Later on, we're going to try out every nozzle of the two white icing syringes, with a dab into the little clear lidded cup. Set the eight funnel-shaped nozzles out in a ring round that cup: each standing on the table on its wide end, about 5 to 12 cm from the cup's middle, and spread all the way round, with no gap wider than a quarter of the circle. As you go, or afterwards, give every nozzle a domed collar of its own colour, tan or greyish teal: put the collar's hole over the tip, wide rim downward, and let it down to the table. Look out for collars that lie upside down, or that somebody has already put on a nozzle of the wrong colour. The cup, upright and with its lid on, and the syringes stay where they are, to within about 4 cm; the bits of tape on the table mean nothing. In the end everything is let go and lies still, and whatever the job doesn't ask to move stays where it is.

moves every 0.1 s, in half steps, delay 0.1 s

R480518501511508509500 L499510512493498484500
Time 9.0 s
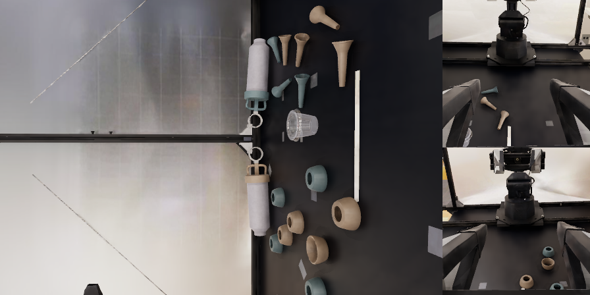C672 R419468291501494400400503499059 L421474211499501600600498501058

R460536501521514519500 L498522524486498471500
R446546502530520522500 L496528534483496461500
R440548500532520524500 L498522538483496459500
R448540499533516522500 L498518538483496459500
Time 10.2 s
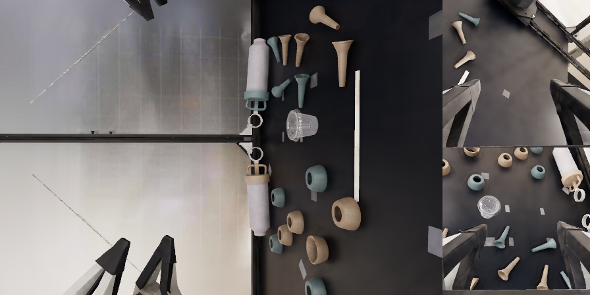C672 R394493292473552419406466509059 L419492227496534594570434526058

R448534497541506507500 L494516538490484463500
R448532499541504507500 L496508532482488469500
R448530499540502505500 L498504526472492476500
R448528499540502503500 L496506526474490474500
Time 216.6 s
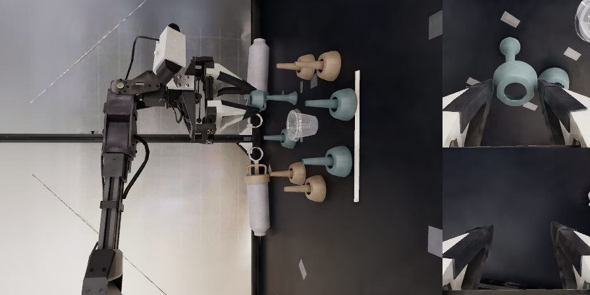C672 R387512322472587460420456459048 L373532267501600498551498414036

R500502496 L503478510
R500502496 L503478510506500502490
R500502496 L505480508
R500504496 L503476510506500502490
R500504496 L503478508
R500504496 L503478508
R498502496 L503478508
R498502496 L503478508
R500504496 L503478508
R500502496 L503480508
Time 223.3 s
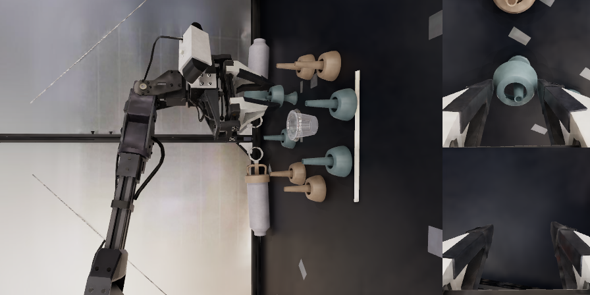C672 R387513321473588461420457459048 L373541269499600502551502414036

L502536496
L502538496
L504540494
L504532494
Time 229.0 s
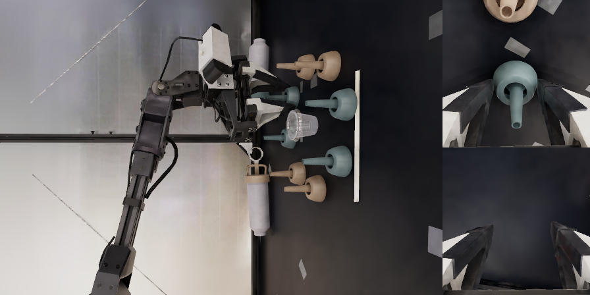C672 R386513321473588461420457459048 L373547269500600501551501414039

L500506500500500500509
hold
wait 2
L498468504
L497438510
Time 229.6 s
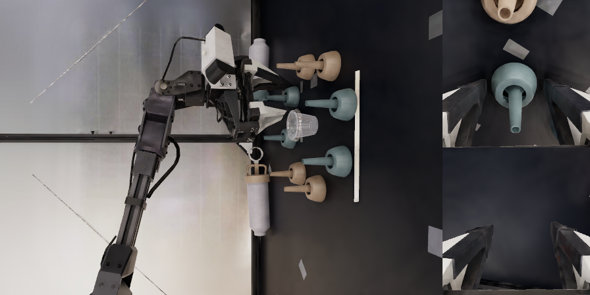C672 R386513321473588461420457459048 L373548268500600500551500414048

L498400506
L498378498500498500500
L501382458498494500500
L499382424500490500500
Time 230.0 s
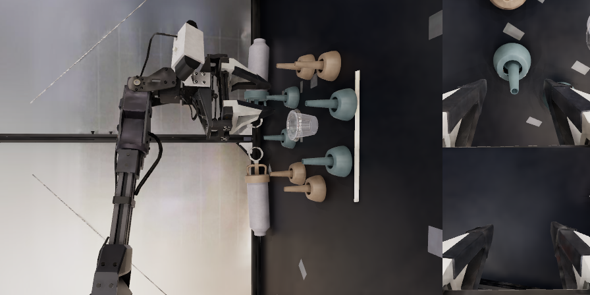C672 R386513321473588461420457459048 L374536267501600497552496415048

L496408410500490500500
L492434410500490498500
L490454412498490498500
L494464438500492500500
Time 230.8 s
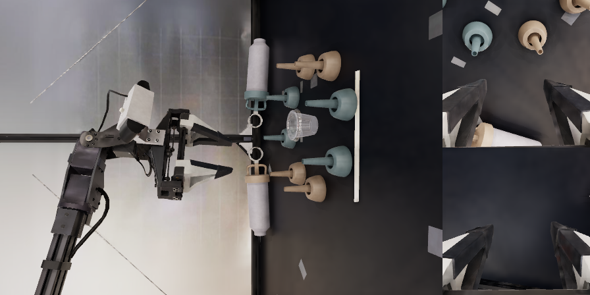C672 R386513321473588461420457459048 L375520242504600491559491420048

L492480412496488498500
L494484410496488498500
L496492410496488496500
L496496412496490496500
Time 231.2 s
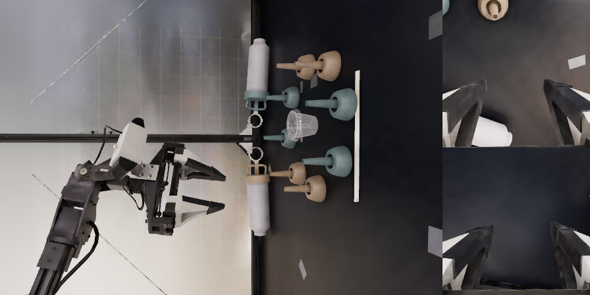C672 R386513321473588461420457459048 L375517227507599488564487424048

L497500420496490498500
L496500442496494498500
L497510454496496498500
L498516462
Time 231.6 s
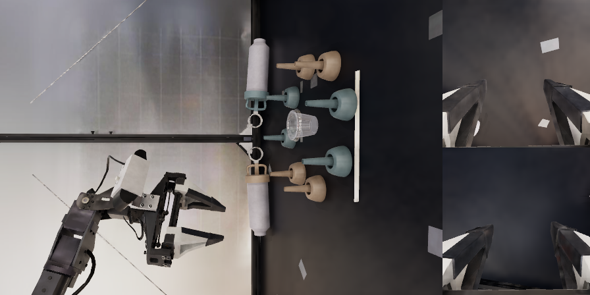C672 R386513321473588461420457459048 L375518214509599486568483428048

L496518466498496500500
L494516470
L494514476
L495510480498498500500
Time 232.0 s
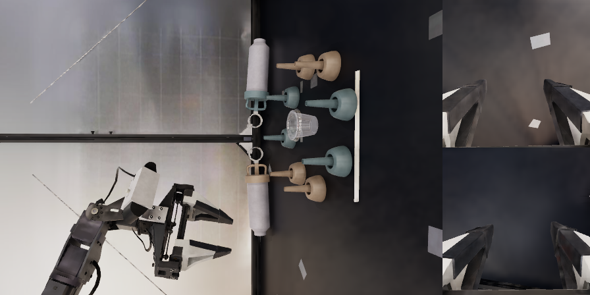C672 R386513321473588461420457459048 L375521209510598485569482430048

L495510480
L495510480
L495510480500498498500
L495506484
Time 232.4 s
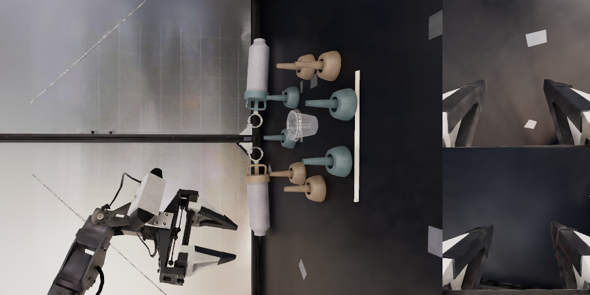C672 R386513321473588461420457459048 L375523207510598484569482430048

L495504488
L498500494
L498500496
L498500496
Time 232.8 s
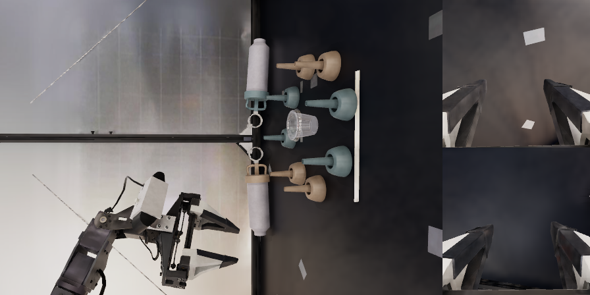C672 R386513321473588461420457459048 L375523206510598484569481430048

L498500496
L498500496
L498500496
L498500496
L498500496
L498500496
L498500496
L498500496
L496498496
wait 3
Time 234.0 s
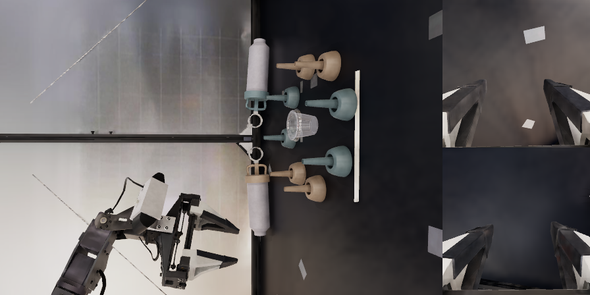C672 R386513321473588461420457459048 L375523206511598485570482431048

hold
hold
hold
hold
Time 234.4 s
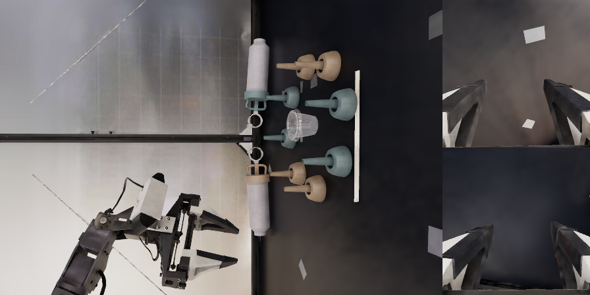C672 R386513321473588461420457459048 L375523206511598485569482430048

hold
hold
hold
hold
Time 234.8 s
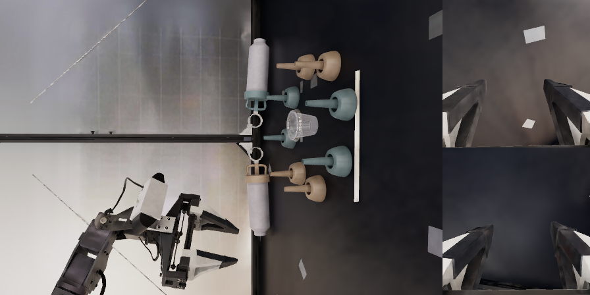C672 R386513321473588461420457459048 L375523206511598485569482430048

hold
hold
hold
hold
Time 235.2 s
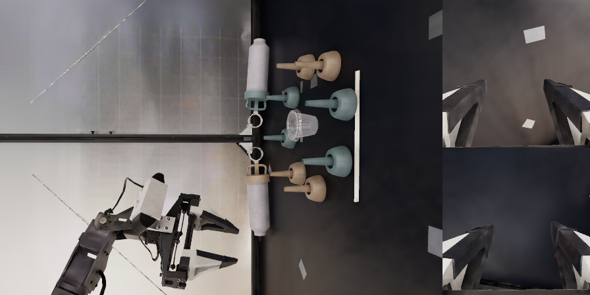C672 R386513321473588461420457459048 L375523206511598485569482430048

done
